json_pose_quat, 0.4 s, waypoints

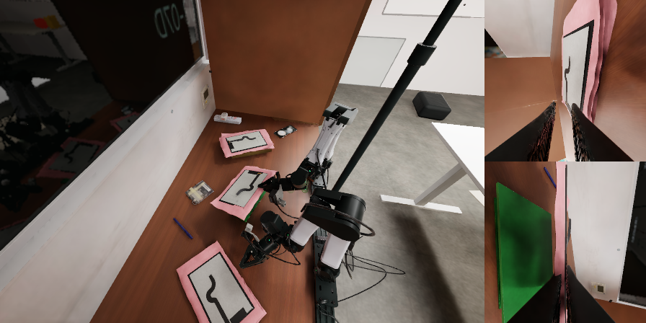R 284 -15 140, 95 8 -32, 33 -15 93, 5. L 295 293 74, 66 68 -32, -21 -24 -95, 20. Camera 257 492 835, 15 -67 -73, -98 -21 0
{"right": {"position": [0.284, -0.015, 0.140], "rotation": [0.355, 0.601, 0.545, 0.465], "gripper": 0.005}, "left": {"position": [0.295, 0.293, 0.074], "rotation": [0.540, -0.753, 0.302, -0.223], "gripper": 0.020}}

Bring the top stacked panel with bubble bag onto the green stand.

{"right": {"position": [0.276, -0.020, 0.118], "rotation": [0.353, 0.600, 0.563, 0.445], "gripper": 0.000}, "left": {"gripper": 0.021}}
